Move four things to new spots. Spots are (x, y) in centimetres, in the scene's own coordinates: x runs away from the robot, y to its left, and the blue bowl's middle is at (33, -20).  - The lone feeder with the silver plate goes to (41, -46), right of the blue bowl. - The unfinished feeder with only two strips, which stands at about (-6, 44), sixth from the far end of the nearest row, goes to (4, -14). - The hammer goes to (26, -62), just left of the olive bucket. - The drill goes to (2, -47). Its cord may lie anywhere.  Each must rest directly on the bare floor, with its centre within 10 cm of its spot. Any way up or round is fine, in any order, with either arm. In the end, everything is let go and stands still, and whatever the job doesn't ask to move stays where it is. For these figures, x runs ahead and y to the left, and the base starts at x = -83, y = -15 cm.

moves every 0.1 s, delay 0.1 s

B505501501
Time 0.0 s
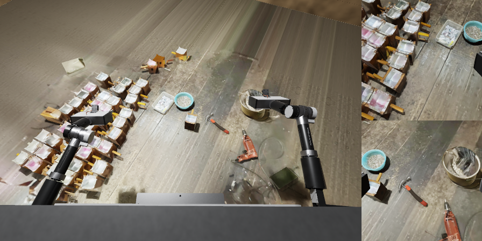C561 R605685389499568573600500500082e610644246 L399694373500569573600498501082e393647229 E500561

L501496503 B510501501
L501496503 B515501500
L501498502 B518502500
L501499502 B519502500
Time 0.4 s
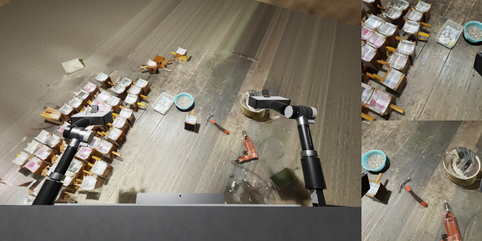C561 R605685389499568573600500500082e610644245 L399694373500569573600498501082e393647229 E500561

B520503500
B520503500
B520503500
B520503500
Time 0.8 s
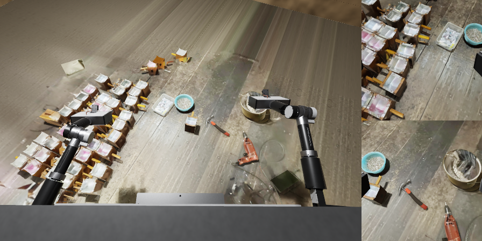C561 R605685389499568573600500500082e610644245 L399694374500569573600498501082e393647229 E500561

B520502500
B520502500
B519502500
B519503500
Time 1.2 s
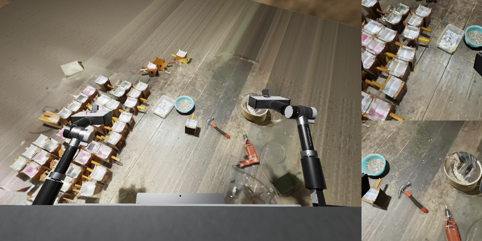C561 R605685389499568573600500500082e610644245 L399694374500568573600498501082e393647229 E500561

B519503500
B519503500
B520503500
B520503500
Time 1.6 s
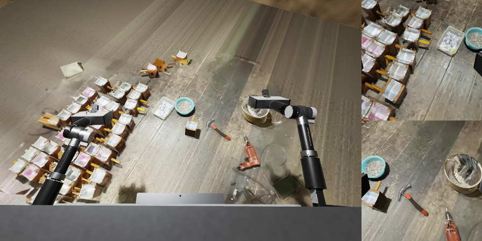C561 R605685389499568573600500500082e610644245 L399694374500569573600498501082e393647229 E500561

B520503500
B520503500
B520502500
B520502500
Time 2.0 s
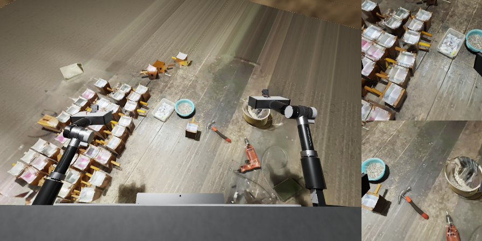C561 R605685389499568573600500500082e610644245 L399694374500569573600498501082e393647229 E500561

B520502500
B519503500
B519503500
B519503500
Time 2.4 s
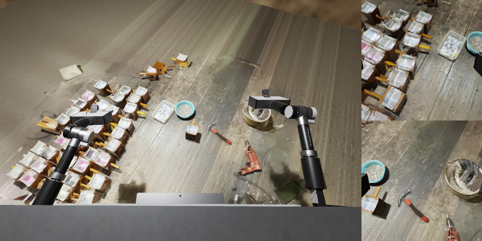C561 R605685389499568573600500500082e610644245 L399694374500569573600498501082e393647229 E500561

B520503500
B520503501
B520503500
B520502500
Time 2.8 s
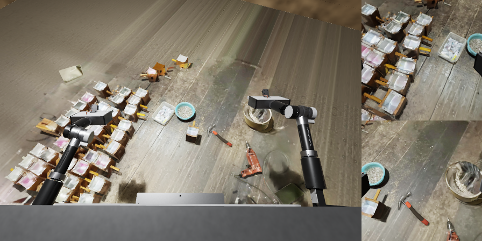C561 R605685389499568573600500500082e610644245 L399694374500569573600498501082e393647229 E500561

B519502500
B519502500
B519503500
B520503500
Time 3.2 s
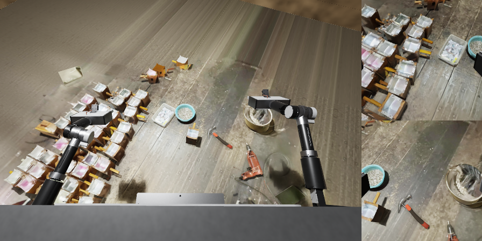C561 R605685389499568573600500500082e610644245 L399694374500569573600498501082e393647229 E500561

B520503500
B520503500
B520502500
B520502500
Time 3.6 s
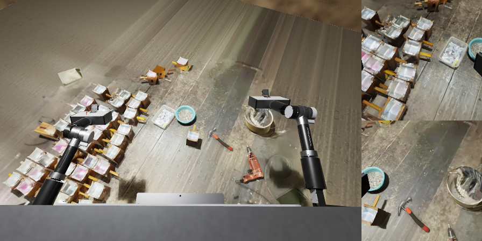C561 R605685389499568573600500500082e610644245 L399694374500569573600498501082e393647229 E500561

B519502500
B519503500
B519503500
B520503500
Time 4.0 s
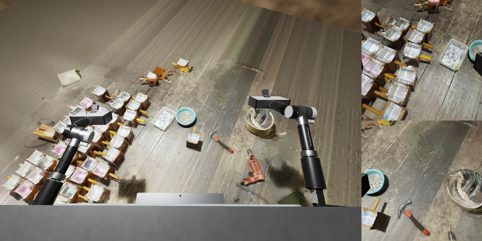C561 R605685389499568573600500500082e610644245 L399694374500569573600498501082e393647229 E500561

B520503500
B520503500
B520503500
B520503500
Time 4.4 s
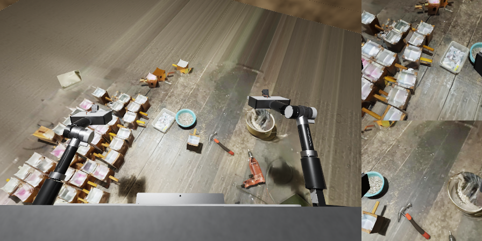C561 R605685389499568573600500500082e610644245 L399694374500569573600498501082e393647229 E500561

B519502501
B519502500
B519502500
B520503500
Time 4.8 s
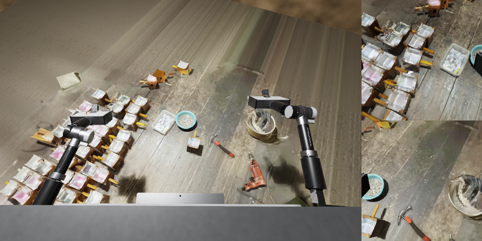C561 R605685389499568573600500500082e610644245 L399694374500569573600498501082e393647229 E500561

B520503500
B520503500
B520503500
B520503500
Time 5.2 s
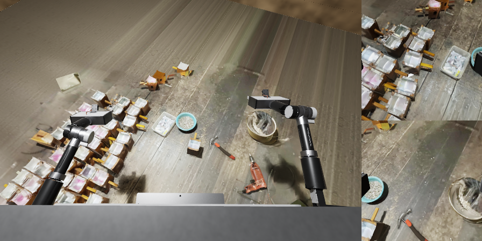C561 R605685389499568573600500500082e610644245 L399694374500569573600498501082e393647229 E500561

B519503500
B519503500
B519502500
B520502500
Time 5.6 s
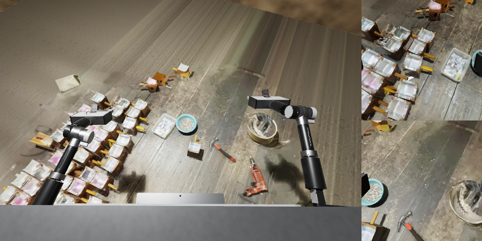C561 R605685389499568573600500500082e610644245 L399694374500569573600498501082e393647229 E500561

B520502500
B520503500
B520503500
B520503500
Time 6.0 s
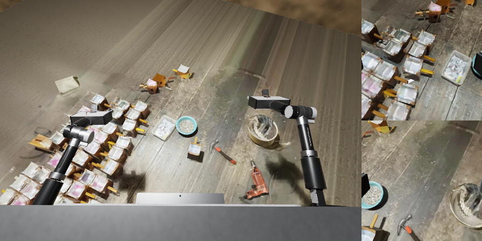C561 R605685389499568573600500500082e610644245 L399694374500569573600498501082e393647229 E500561

B520503500
B520503500
B519503500
B519502500
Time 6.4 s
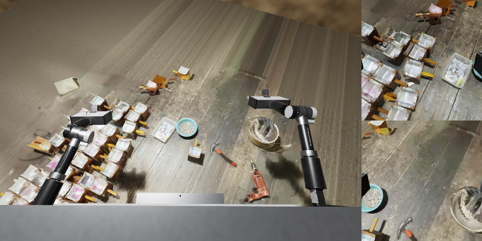C561 R605685389499568573600500500082e610644245 L399694374500569573600498501082e393647229 E500561

B519502500
B519502500
B520503500
B520503500
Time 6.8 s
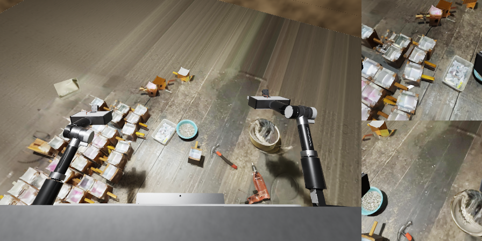C561 R605685389499568573600500500082e610644245 L399694374500569573600498501082e393647229 E500561

B520503500
B520503500
B520503500
B520503500
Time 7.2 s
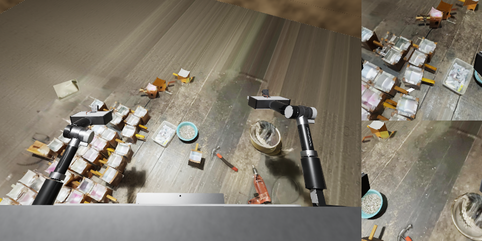C561 R605685389499568573600500500082e610644245 L399694374500569573600498501082e393647229 E500561

B519503500
B519502500
B519502500
B519502500
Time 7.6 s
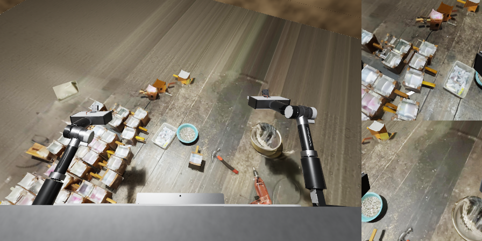C561 R605685389499568573600500500082e610644245 L399694374500569573600498501082e393647229 E500561

B520503500
B520503500
B520503500
B520503500
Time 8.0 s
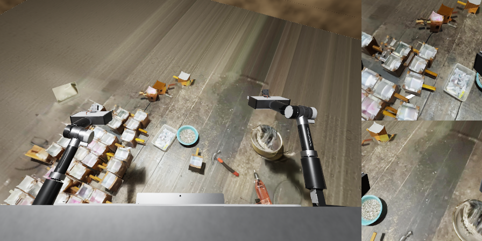C561 R605685389499568573600500500082e610644245 L399694374500569573600498501082e393647229 E500561

B520503500
B520503500
B520502500
B519502500
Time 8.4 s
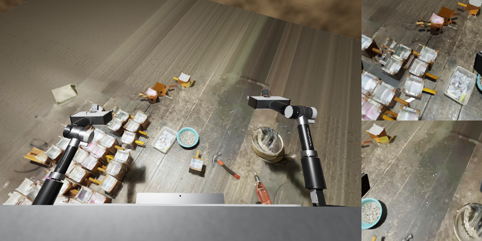C561 R605685389499568573600500500082e610644245 L399694374500569573600498501082e393647229 E500561

B519502500
B519503500
B519503500
B520503500
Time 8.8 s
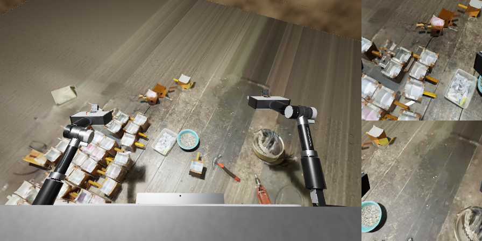C561 R605685389499568573600500500082e610644245 L399694374500569573600498501082e393647229 E500561

B520503500
B520503500
B520503500
B520502500
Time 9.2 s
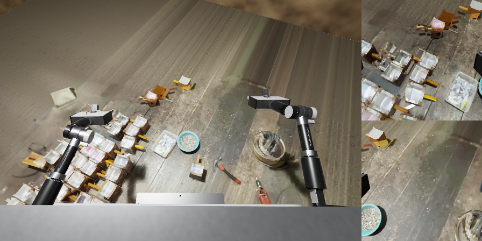C561 R605685389499568573600500500082e610644245 L399694374500569573600498501082e393647229 E500561

B520502500
B519502500
B519503500
B514502500
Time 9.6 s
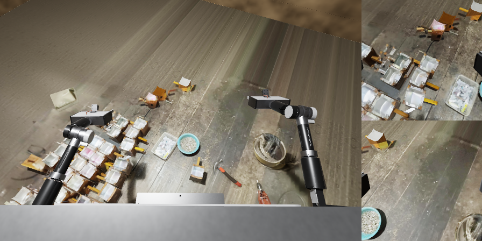C561 R605685389499568573600500500082e610644245 L399694374500569573600498501082e393647229 E500561

B510502500
B505502500
hold
hold
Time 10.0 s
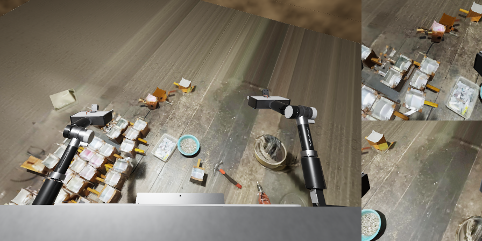C561 R605685389499568573600500500082e610644245 L399694374500569573600498501082e393647229 E500561

hold
L497506498499499499500e499500500
L490523493496497498500e498500501
L480545486491493496500e496499502
L469565477487489494500e494499504
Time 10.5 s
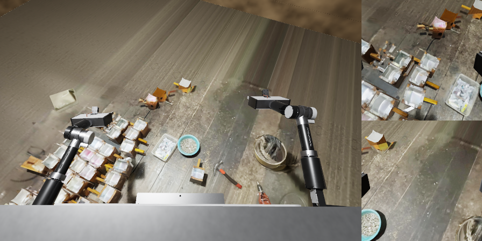C561 R605685389499568573600500500082e610644245 L396703371499573568600495506082e392646230 E500561

L460579466484486493500e493499504
L453588454482483491500e492498504
L449591442481479490500e491498505
L447589429480476491500e491498505
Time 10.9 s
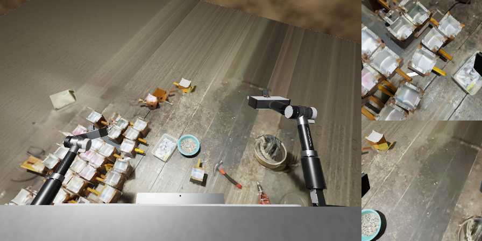C561 R605685389499568573600500500082e610644245 L377740351496589546593487534082e389646231 E500561

L449584419481474491500e491498505
L454575413482473491500e490498505
L461564411482473491500e491498505
L470553414484474492500e492498506
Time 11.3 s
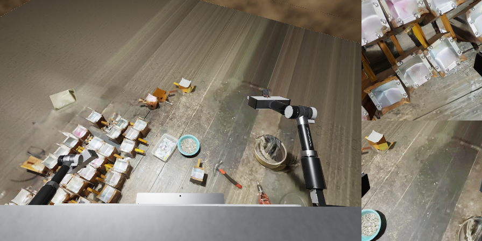C561 R605685389499568573600500500082e610644245 L360769320495598521574489566082e385645233 E500561

L478541422487476494500e493498504
L485531434489479496500e494498503
L491521450492484497500e495499503
L496511472495491498500e497499502
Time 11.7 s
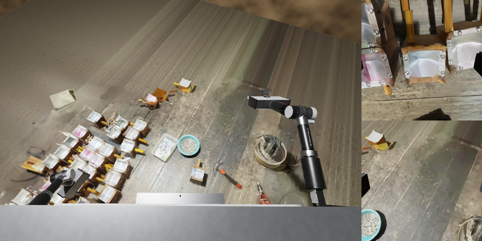C561 R605685389499568573600500500082e610644245 L352785289500600501548499588082e383644234 E500561

L499504490498497499500e499500501
hold
hold
hold
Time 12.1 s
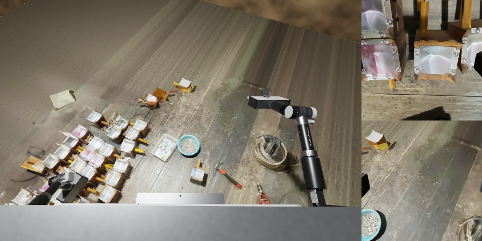C561 R605685389499568573600500500082e610644246 L352787284501600499543501590082e382644235 E500561

hold
R498505500499500501500e499500501
R491517499497501503500e495500504
R481532497493503505500e489500508
R471546494489504506500e483499513
R461556491487505508500e478498517
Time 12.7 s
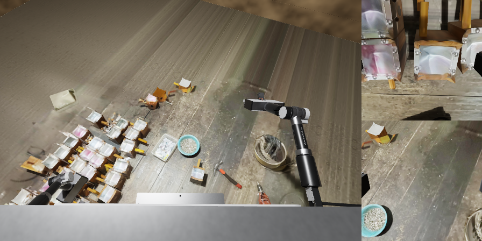C561 R600695388498574568600506497082e607644248 L352787284501600499543501590082e382644235 E500561

R452563485485505509500e475497519
R444567478483505508500e472495521
R439567471482505507500e470493522
R436564464481504505500e468491523
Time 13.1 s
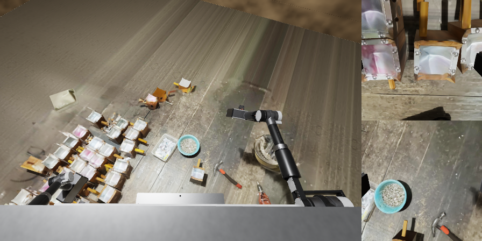C561 R580723380493587549598516486082e597643256 L352787284501600499543501590082e382644235 E500561

R437560456480504503500e468490523
R441551452482504502500e469489521
R447544450483503500500e470488519
R455537449484502498500e471487519
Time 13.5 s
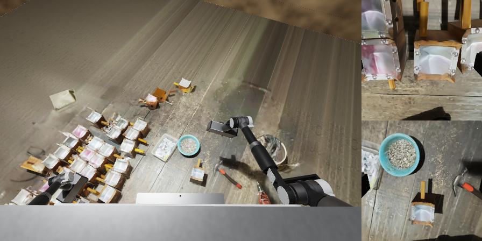C561 R553750358492598521596513474082e583638265 L352787284501600499543501590082e382644235 E500561

R463528452486501497500e474487516
R472522456488501496500e478488513
R480516464491501496500e482490511
R487510474494501497500e486493507
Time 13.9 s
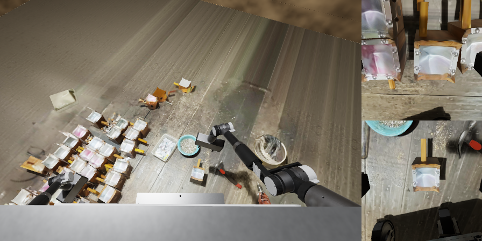C561 R541760339498600503595503470082e574634271 L352787284501600499543501590082e382644235 E500561

R493505485497500498500e492496503
R497501494e497498501
hold
hold
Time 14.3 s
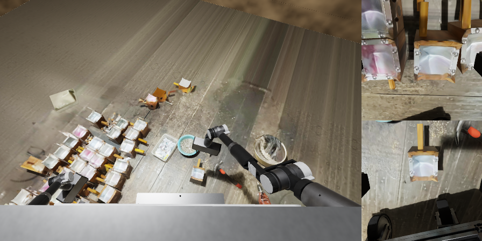C561 R539761336500600500595500470082e571632272 L352787284501600499543501590082e382644235 E500561

hold
hold
R500506500500500500492 L500503500500500500489
R499512500500500500492 L500506500500500500489
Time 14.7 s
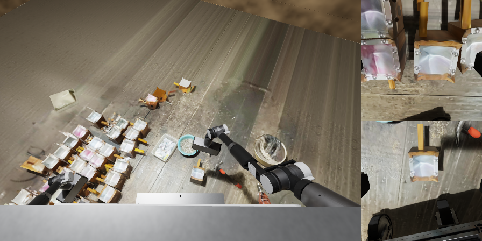C561 R539763335500600500595500470078e570630275 L352788284501600499543501591075e382644236 E500561

R499513501 L500507500
R499512502 L501507501
R501511503 L501507501
R500515502 L500509500
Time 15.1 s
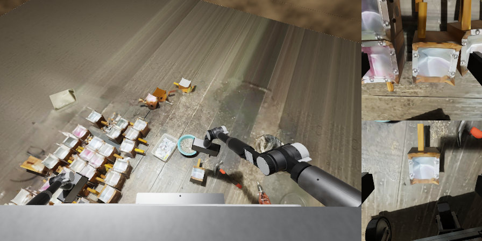C561 R539765336500600501595500470075e568624283 L351788286501600499543500590072e382644237 E500561

R500516500500499500500 L501510499
R499515500 L501509500500501500500
R499515500500499500491 L501509500500501500489
R499515500500499500491 L500509499500500500489
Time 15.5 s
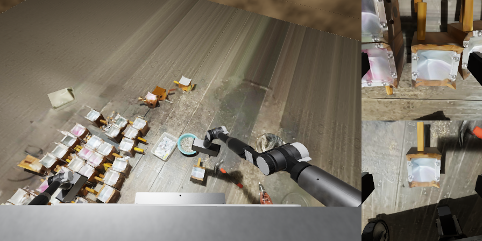C561 R539765335500600500596500471070e567624283 L352785285501600499543500590065e382644233 E500561

R500516500 L500510500500500500495
R500516500 L501510500
R500516500 L501509500
R500516500 L501509499
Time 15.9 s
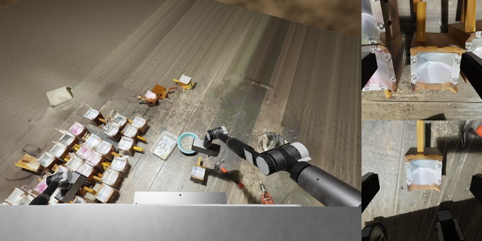C561 R539766335500600500596500471067e567624283 L352783285501600499544500590061e383644230 E500561

R499516500 L500509500
R499515500 L500509500
R500515500500499500491 L500509500500501500489
R500515500500499500491 L501509500500501500489
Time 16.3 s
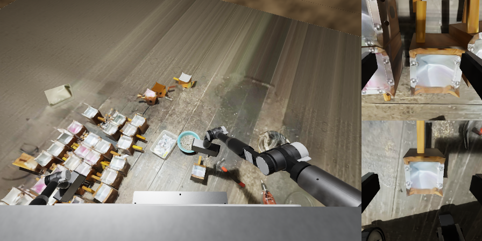C561 R538765335500600500596500472065e567624283 L352780286501600499544500590057e384645227 E500561

R500515500 L501510500
R500516500 L501510500
R499516500 L500509500
R499516500 L501509500
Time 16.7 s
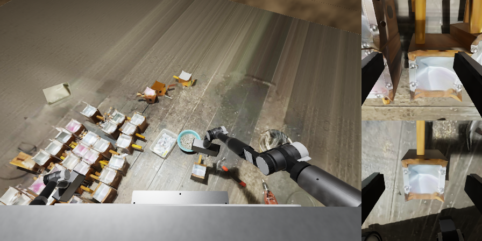C561 R538765335500600500596500472059e567624283 L352777286501600499545500589051e384645225 E500561

R500516500 L501509499
R500515500 L501509499
R500515500500499500492 L500509500500501500488
R500516500500499500492 L501509500500501500488
